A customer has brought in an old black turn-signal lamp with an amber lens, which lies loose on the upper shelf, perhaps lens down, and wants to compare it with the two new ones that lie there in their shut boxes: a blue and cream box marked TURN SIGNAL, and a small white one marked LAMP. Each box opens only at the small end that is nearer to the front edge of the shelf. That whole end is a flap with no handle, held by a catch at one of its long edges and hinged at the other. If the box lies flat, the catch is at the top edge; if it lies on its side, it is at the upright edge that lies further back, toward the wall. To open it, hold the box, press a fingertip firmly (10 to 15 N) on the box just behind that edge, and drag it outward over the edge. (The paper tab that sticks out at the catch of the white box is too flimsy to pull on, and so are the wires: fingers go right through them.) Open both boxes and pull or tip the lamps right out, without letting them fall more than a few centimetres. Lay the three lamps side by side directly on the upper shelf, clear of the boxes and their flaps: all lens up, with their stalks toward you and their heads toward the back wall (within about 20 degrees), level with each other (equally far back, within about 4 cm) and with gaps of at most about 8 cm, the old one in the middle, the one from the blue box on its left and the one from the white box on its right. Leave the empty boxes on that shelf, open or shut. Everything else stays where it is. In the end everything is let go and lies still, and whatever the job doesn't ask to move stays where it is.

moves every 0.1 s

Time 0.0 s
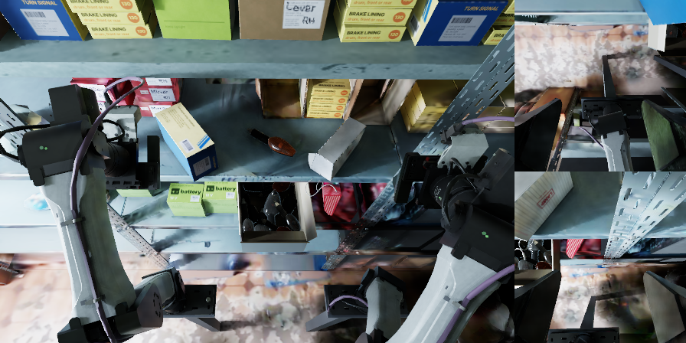C558 R587635331504552585600498497087 L440638329502588547600499499087

R486496502502496498500
R471492505504492495500
R461487506506489493500
R478486505507497494500
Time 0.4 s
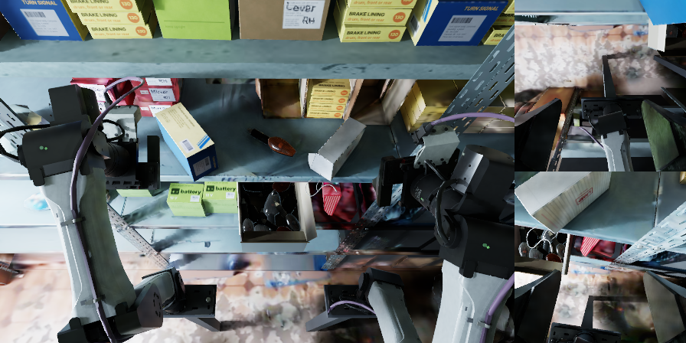C558 R573635331488552585598494517087 L440638329502588547600499499087

R486485508508502495493
R484483511510503495493
R472480513511497494495
R484481513511502496500
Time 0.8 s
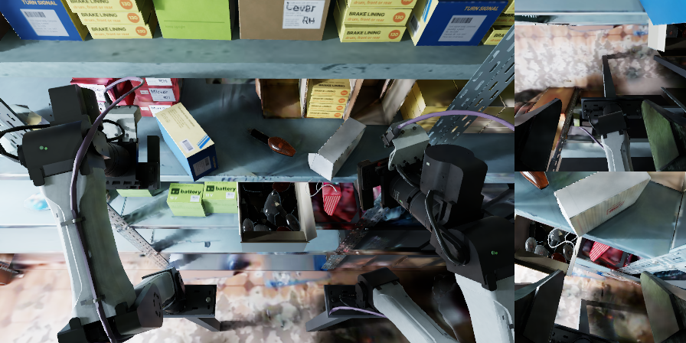C558 R562633331480550584595487530081 L440638329502588547600499499087

R486484516510504498500
R480485518510502499500
R467486518511496499500
R475488517509499500500
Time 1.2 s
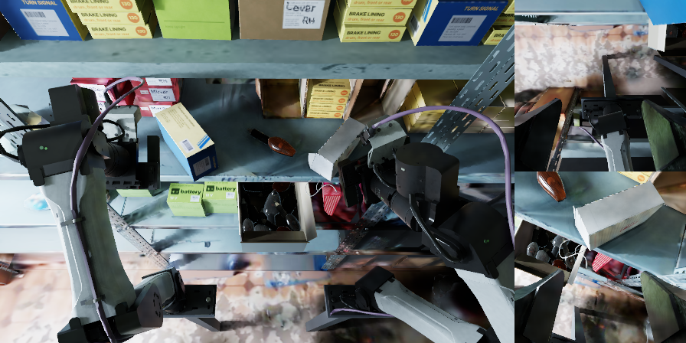C558 R553631334476546585591481536081 L440638329502588547600499499087

R475493518508499501494
R470496519508497503494
R461499519508493504500
R468497516507494504500
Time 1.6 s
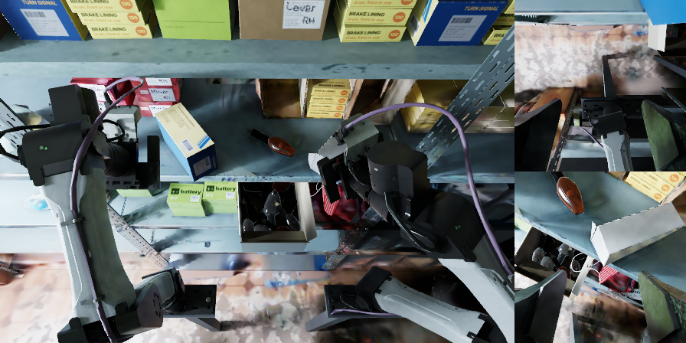C558 R544634338470544585588479542076 L440638329502588547600499499087

R468497517507493505500
R465499517507491506500
R457504517506487507500
R462502513505488506500
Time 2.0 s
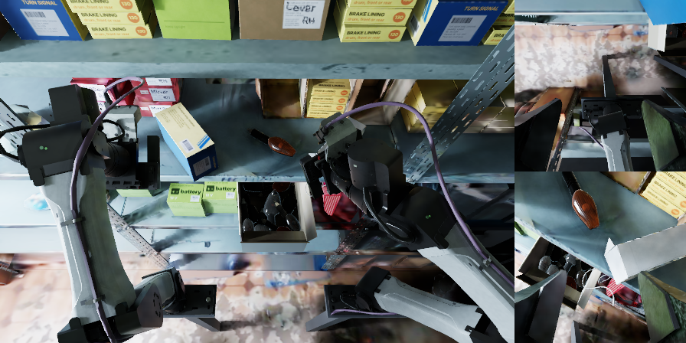C558 R536638343464543583586480547076 L440638329502588547600499499087

R460502514505487506500
R458502516505486507495
R454504518504484508500
R463500515504486507500
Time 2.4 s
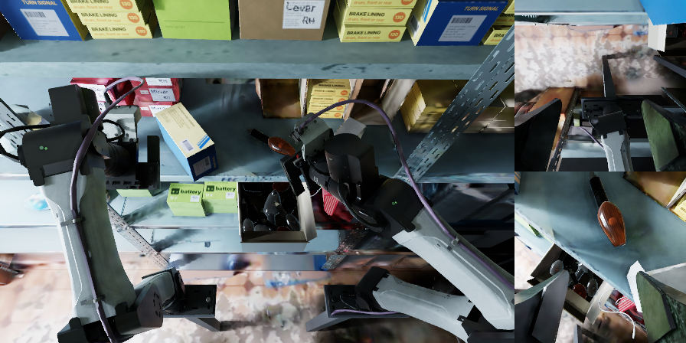C558 R524644347454544577580483558071 L440638329502588547600499499087

R467501521502486506500
R471502527499485505500
R470506532497484504500
R475502535494483502500
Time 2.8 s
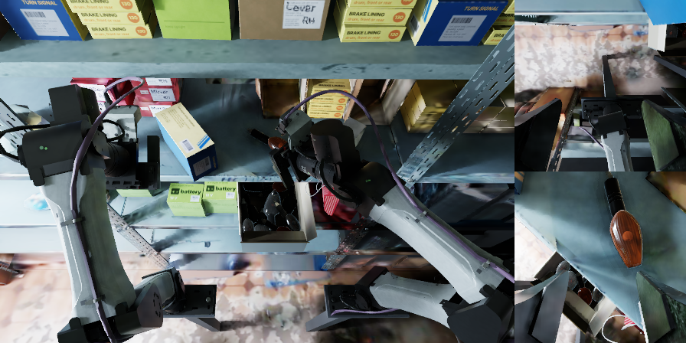C558 R519652356447551568574489566071 L440638329502588547600499499087

R481491534495483503500
R488485531495485502500
R492490515496487501500
R495498507494488499500
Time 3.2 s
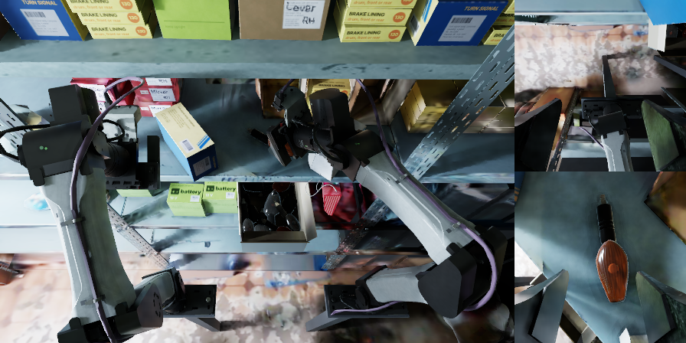C558 R516651367440553559568495573071 L440638329502588547600499499087

R498502505494490498500
R500500510494492497500
R501501509494493497500
R500500506495493498500
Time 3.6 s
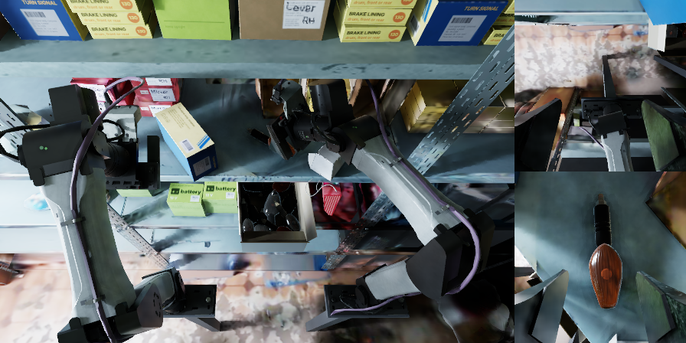C558 R517652371438558553564498577071 L440638329502588547600499499087

R501500504495494498500
R501500504495494498500
R501500505496495498500
R501501504496495499500
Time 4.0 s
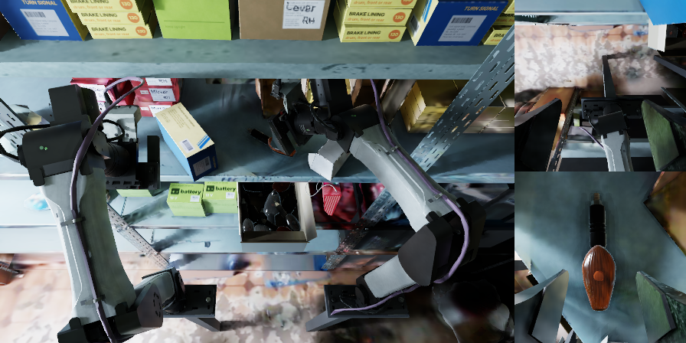C558 R517653373438562549562500579071 L440638329502588547600499499087

R501501501496496499500
R500499500498496500500
R499497499499497500500
R498497498499497500500
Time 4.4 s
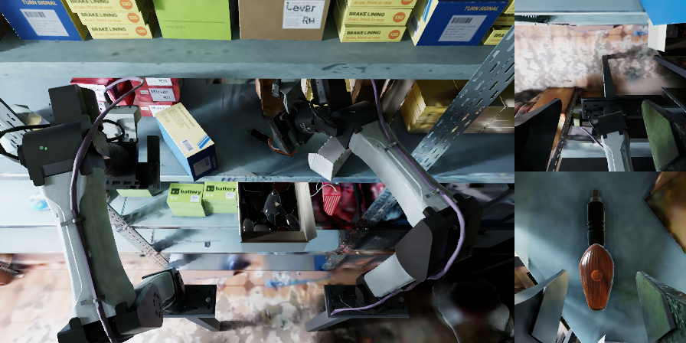C558 R518653373438563547561501579071 L440638329502588547600499499087

R498497499
R498496499
R499498500
R500500499
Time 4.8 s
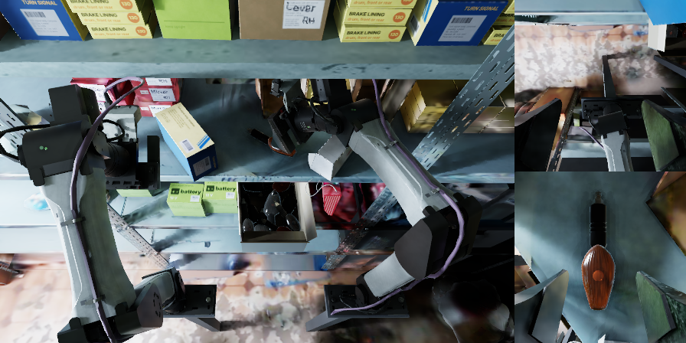C558 R517652373437563546559501580071 L440638329502588547600499499087

hold
hold
hold
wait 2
R496505501497500495500
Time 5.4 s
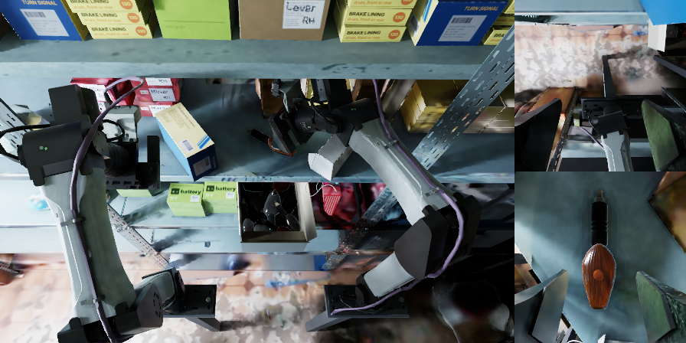C558 R517653373437563545559501581071 L440638329502588547600499499087

R492511501493500490500
R492521501492501488500
R496533496492501487500
R503534493493502489500 L507499502505506500500
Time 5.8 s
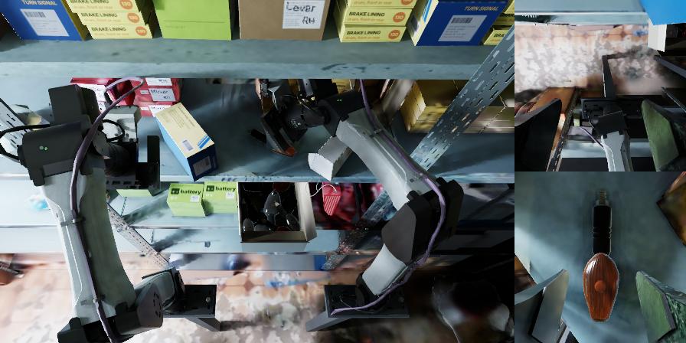C558 R514657375441571539558503581071 L439638329502588547600499499087

R505528496496502491500 L515497505511512499500
R505525497498502494500 L522496506516517499495
R504526496498501494500 L527492508520521498495
R503521497499501495500 L529490511522523498494
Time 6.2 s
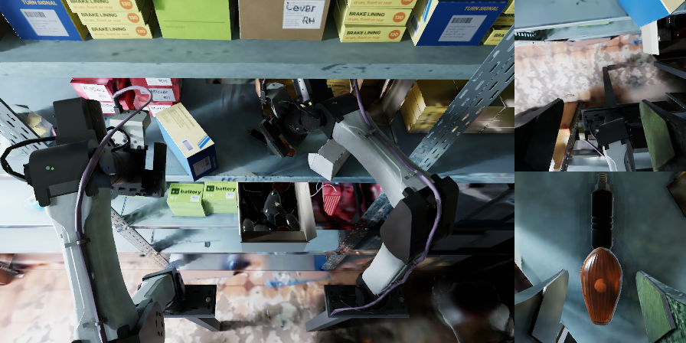C558 R515662373444574537559504581071 L443639328507584554599499489083

R501512500501501497500 L529490513522523498500
R500509501502501497460 L530490515522524498500
R500509501502501498460 L530488515523524498500
R500509501502501498464 L530487515524524498495
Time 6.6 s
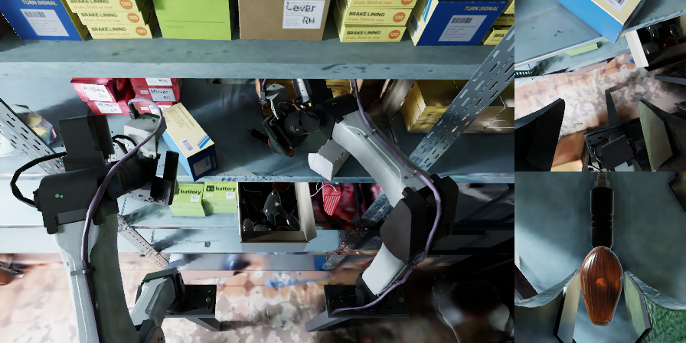C558 R515663373445575537559504581045 L452638330522571567594501467079

R500509501502501498476 L530486514524525498495
R500494500503499501476 L531486514523525498495
R500479498504496505476 L532486514523526499500
R500471494507490507490 L533488514522527499495
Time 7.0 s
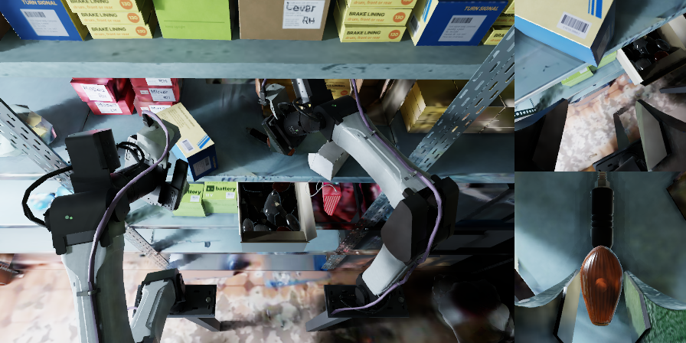C558 R515662374444574538558502581045 L458638332536559572587506451074

R499463489511485510490 L532490514521528500500
R498464482513481511490 L532491514519529500494
R497466476515478511490 L533492513519530501500
R494469476516475511490 L533495512517531501493
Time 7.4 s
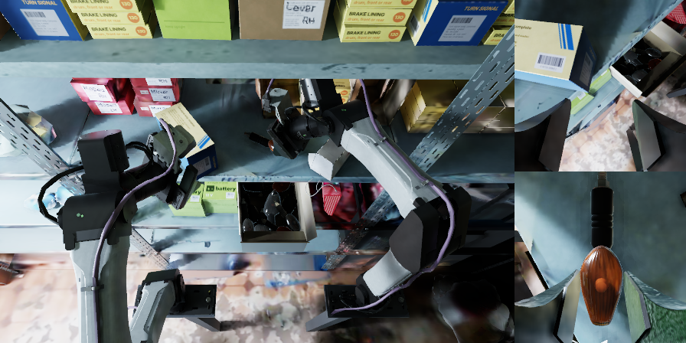C558 R516660368435569533544499590045 L467638336556549567571515431066

R491471478517474511490 L533498511515531502495
R491473479518474511490 L532501512514531502493
R492473478518474511490 L532503511513531502500
R492472478518474511490 L532504510513530502494
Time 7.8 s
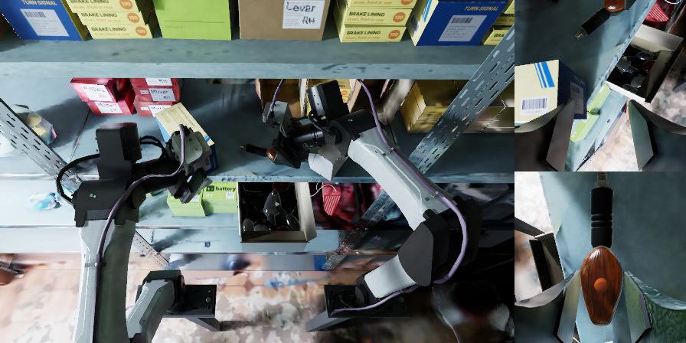C558 R515659361426563523523491597045 L475641339571546554549522416058

R492470479518475511490 L531502509513530502500
R493473484515480510490 L524499505511523500500
R494475483513482510490 L521499504510521500495
R496477483512483509490 L520498503510519500495
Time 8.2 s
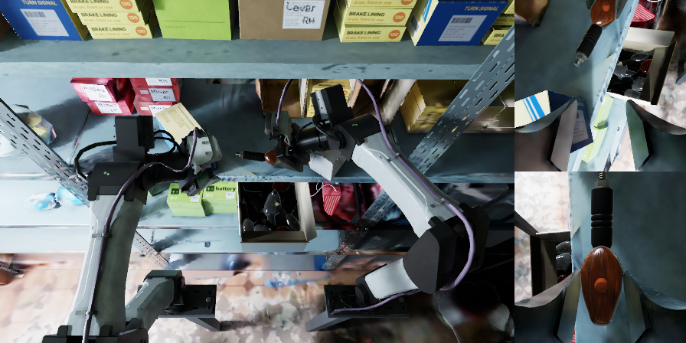C558 R513658357420558516505481598045 L481645343579546541531528409052

R497478482511484509490 L521496501509519499500
R497477484509486509490 L518495501508517499500
R498478483507487508490 L513492500507512498500
R498480482507488508490 L510489497506509497500
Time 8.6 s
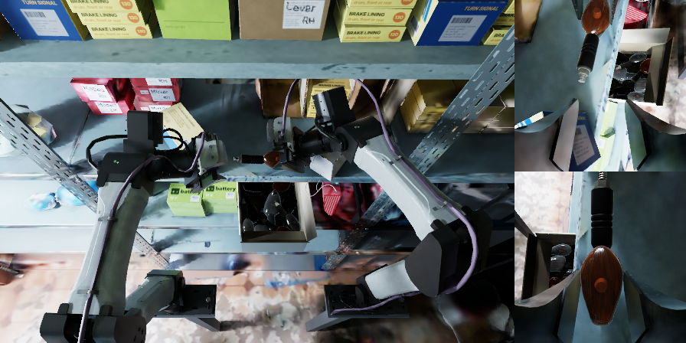C558 R512656356417555511495473596045 L484647344583546533520532407050

R499481480506487507490 L508487495505507497500
R500482478506487507490 L508487495504506497500
R500481480505488507490 L508488495503505497500
R500482482503491506490 L507489495502505497500
